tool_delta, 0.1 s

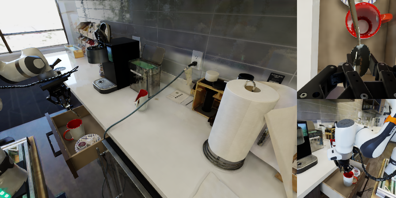R -513 518 727, 30 95 -9, -71 15 -69, 33. Camera 749, 0 55 84, 100 0 0

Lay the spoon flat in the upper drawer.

R477495494499502473467
